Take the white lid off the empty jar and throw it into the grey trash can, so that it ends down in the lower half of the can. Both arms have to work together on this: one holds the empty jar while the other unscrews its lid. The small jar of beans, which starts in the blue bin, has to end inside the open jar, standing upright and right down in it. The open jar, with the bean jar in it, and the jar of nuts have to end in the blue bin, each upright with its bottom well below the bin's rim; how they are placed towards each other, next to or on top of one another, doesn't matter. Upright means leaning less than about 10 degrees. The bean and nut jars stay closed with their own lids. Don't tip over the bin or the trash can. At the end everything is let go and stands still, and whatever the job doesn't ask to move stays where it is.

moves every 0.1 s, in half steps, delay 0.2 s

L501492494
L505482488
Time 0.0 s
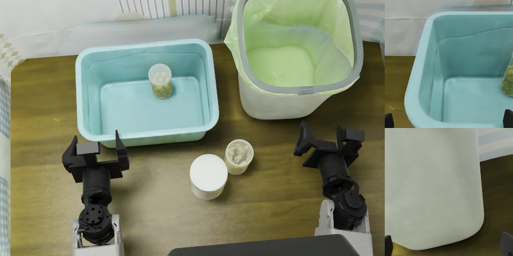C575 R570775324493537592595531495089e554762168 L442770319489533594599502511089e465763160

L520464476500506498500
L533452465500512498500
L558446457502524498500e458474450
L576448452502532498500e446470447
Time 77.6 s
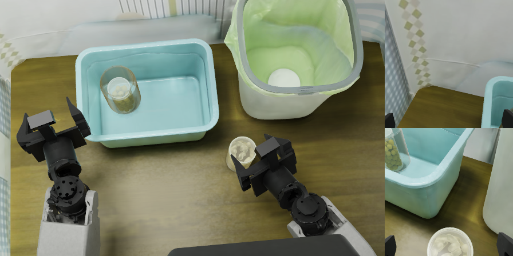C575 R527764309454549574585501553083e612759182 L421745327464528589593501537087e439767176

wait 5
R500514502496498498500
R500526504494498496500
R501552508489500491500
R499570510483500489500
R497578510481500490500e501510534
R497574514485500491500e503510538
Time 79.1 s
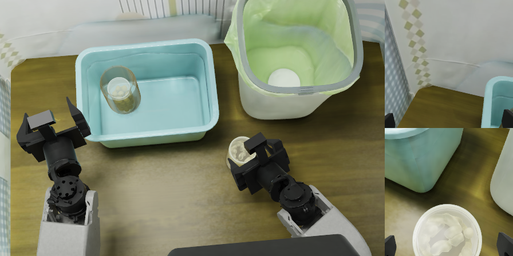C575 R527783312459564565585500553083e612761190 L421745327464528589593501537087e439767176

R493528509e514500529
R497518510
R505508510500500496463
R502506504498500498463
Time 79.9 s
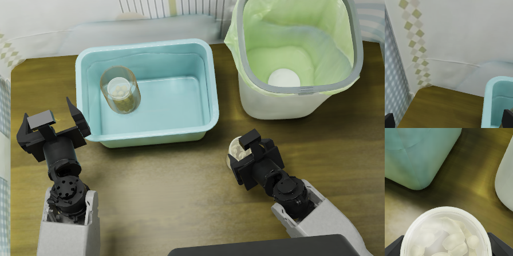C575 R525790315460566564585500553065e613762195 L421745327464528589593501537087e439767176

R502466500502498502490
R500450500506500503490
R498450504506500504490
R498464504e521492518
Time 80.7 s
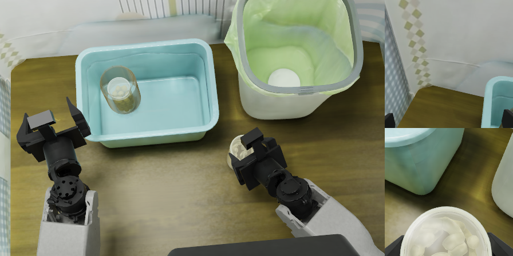C575 R525782313459565564584501554065e619760199 L421745327464528589593501537087e439767176

R498492504
R498492504
R498492504
R496492504
R498492504
R498494504
R498496502
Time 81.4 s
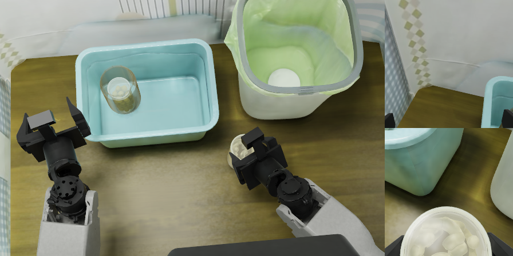C575 R526782314459565564584500554065e619759199 L421745327464528589593501537087e439767176

R498496502
R498496502
R500496502
R498496502
hold
R498486500506504503490
R498474500510508505490
R496448496515514507490
R495434490519518510490e492498473
R493408489523520514490e488500471
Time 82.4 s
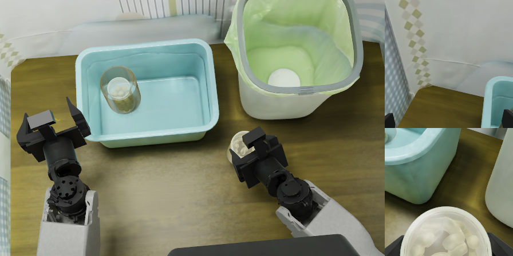C575 R526777315460560569586499550065e618760197 L421745327464528589593501537087e439767176

R493396489525520514490
R499390492521518512490
R497394492515512509490
R494396497507506507490
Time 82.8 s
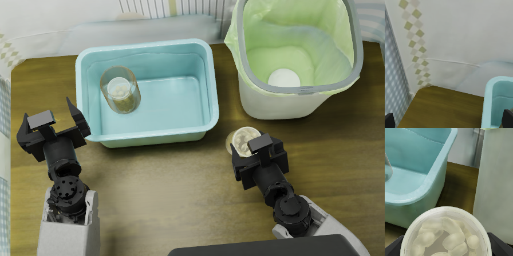C575 R526760313467546583593498538065e615760192 L421745327464528589593501537087e439767176

R496392506506504503490
R474408526508500505490e462528569
R455428538510498505490e460528589
R431464554510494505490
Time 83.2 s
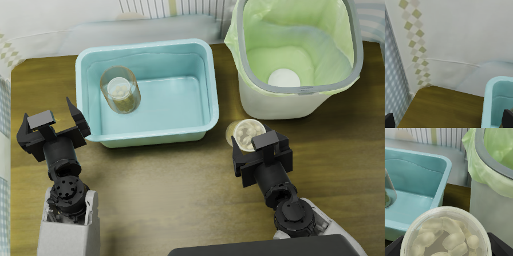C575 R524741313470540586594500533065e607764195 L421745327464528589593501537087e439767176

R420486565510496505490
R412498573510496505490
R405500574510494505490e443512600
R407494574510494505490e449506600
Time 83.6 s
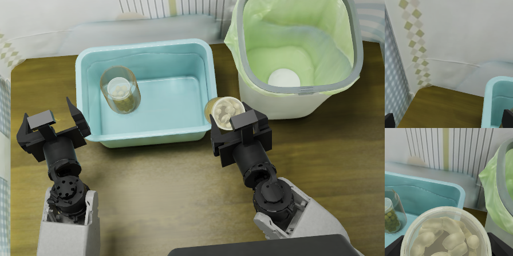C575 R511735322466535587593500536065e599768211 L421745327464528589593501537087e439767176

R411494575510494503490
R415502575508496503490
R418508569508496503490
R437534559498496498490
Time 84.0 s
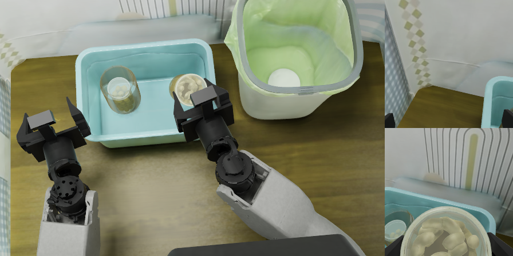C575 R493737335461529587591500541065e589770227 L421745327464528589593501537087e439767176

R454552548492496495490
R475574536485498493490e485494529
R489584531481500492490e492496523
R495590530477502490490
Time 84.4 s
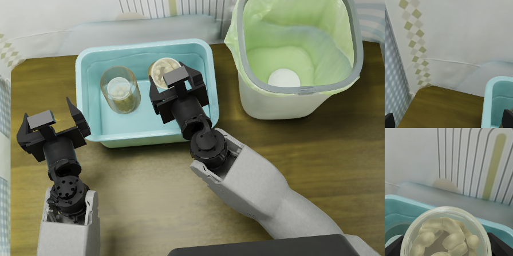C575 R482744346459532585590500543065e581769237 L421745327464528589593501537087e439767176

R497594532477502488490
R493594534475500488490e479494530
R491590533473500488490e480490540
R495580536475500488490
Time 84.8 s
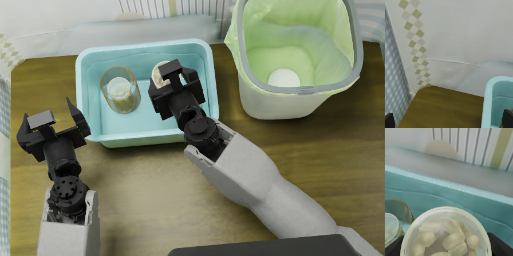C575 R481763351462548579590500543065e578769240 L421745327464528589593501537087e439767176

R495568536479502488490
R492558523485500493490
R491554515488500495490e501488532
R494542505494500497490e518488530
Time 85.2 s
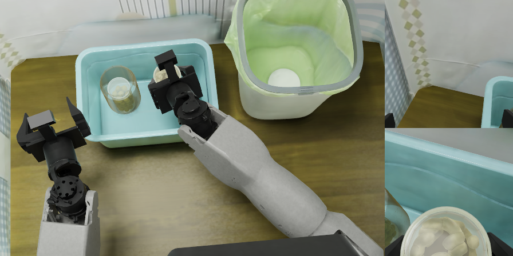C575 R481779357467563570591500542065e575767246 L421745327464528589593501537087e439767176

R501530508
R511518511
R509514507
R502506502e515494513
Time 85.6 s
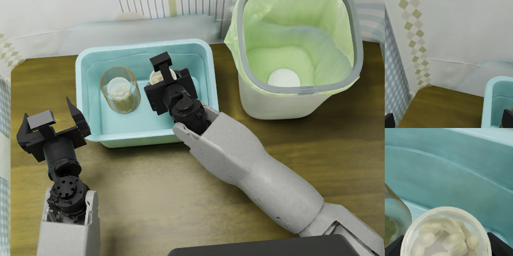C575 R478786358467566567590501543065e575766250 L421745327464528589593501537087e439767176

Re513494513
R504500504
R509500509
R505500506
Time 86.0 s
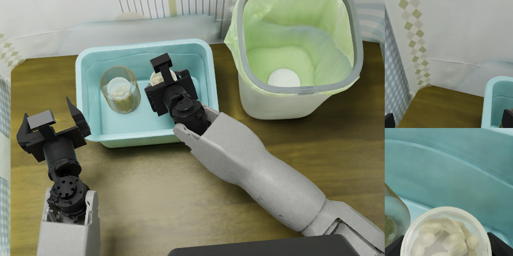C575 R478788357467567567590501543065e577765252 L421745327464528589593501537087e439767176

R504500504
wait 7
R500506500
R500510500
R500510498
R498508496e517492513
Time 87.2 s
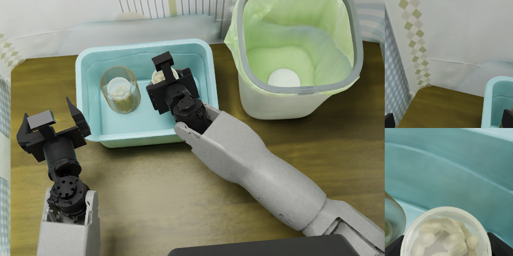C575 R479788359468566568591500542065e578765252 L421745327464528589593501537087e439767176

R498506496498498500515e519492518
R502504502498498500515
R502506500498498500513
R499510494
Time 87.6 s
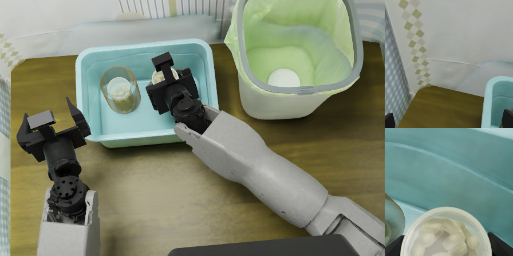C575 R479788359468566568591500542072e579764254 L421745327464528589593501537087e439767176

R501502490
R501494490e515494507
R501478486500500502500e519494508
R505458488506500503500
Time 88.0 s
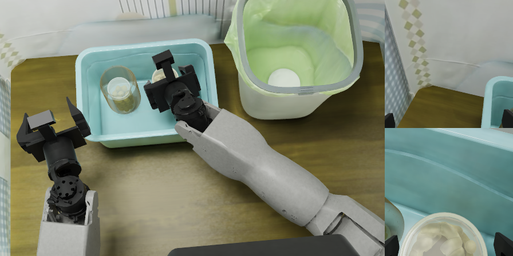C575 R479787360468565568591500542078e580764255 L421745327464528589593501537087e439767176

R506436480510498505500
R506428474513498507500
R509418467519498510500
R512420459521498510500
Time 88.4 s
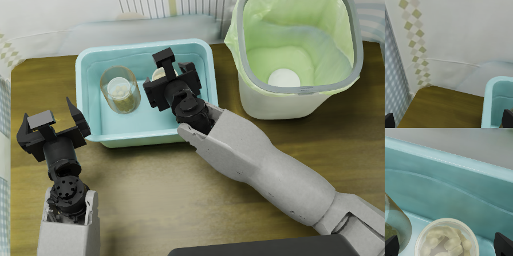C575 R480775358466560572590500543078e583763256 L421745327464528589593501537087e439767176

R516422451521498510500
R519424445521500510500
R519438443519498508500e526514450
R517452447515498507500e519514445
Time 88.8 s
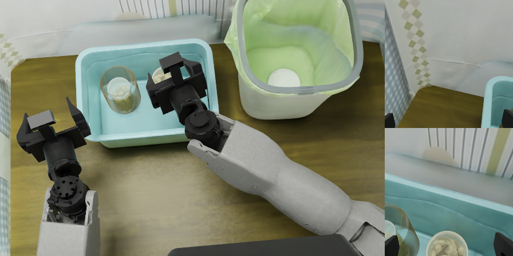C575 R482756352462544581591500542078e590763252 L421745327464528589593501537087e439767176

R512480457506498504500
R507492468502498502500
R505500484
R503506492e497506484
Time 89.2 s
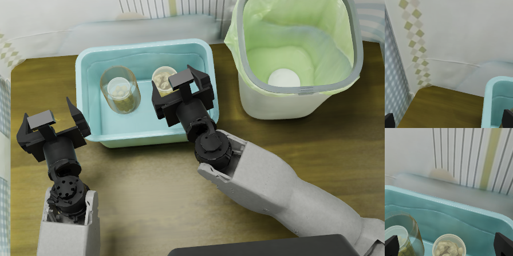C575 R485746344460533585590500543078e593765245 L421745327464528589593501537087e439767176

R501510494e495506486
R497512492
R491510489
R493510489
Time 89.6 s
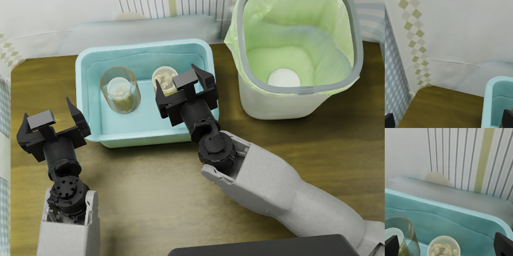C575 R487745344461532586591499542078e594765244 L421745327464528589593501537087e439767176

R493510491
R493510491
R495510492
R495510492
R495510492
R495510492
R495512492
R495508494
R496506496
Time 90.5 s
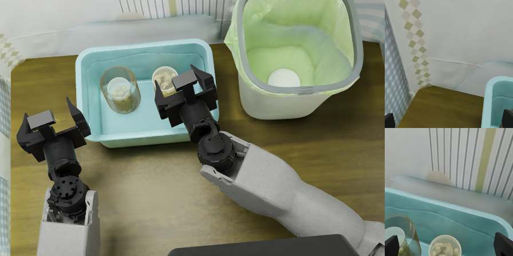C575 R487745344460532586591499542078e594765244 L421745327464528589593501537087e439767176

R498504498
R498504498
R498504498
R496504498
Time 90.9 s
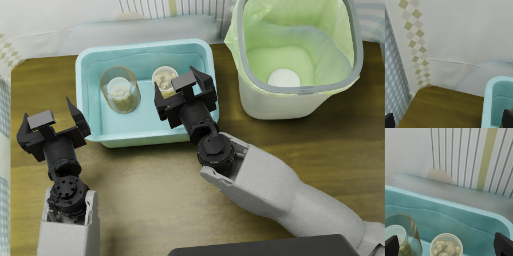C575 R487745343460533586591500542078e594765244 L421745327464528589593501537087e439767176

R498504498
hold
hold
hold
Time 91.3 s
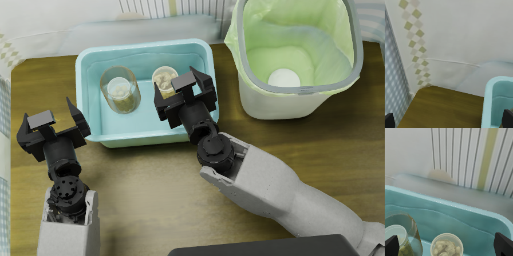C575 R486745343460533586591500542078e594765244 L421745327464528589593501537087e439767176

hold
hold
hold
hold
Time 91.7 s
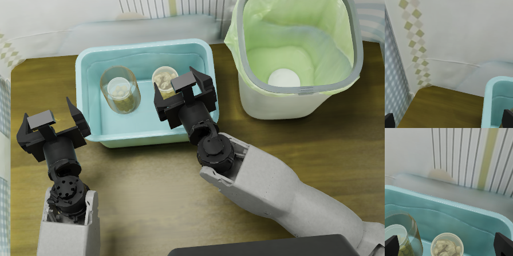C575 R486746343460533586591500542078e594765244 L421745327464528589593501537087e439767176

hold
hold
hold
hold
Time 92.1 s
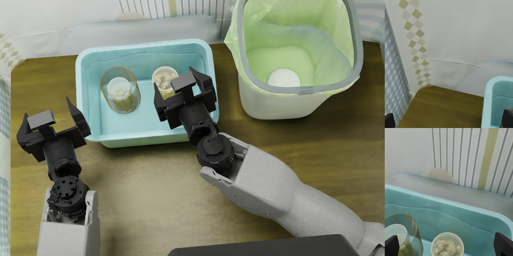C575 R486746343460533586590500543078e594765243 L421745327464528589593501537087e439767176

done
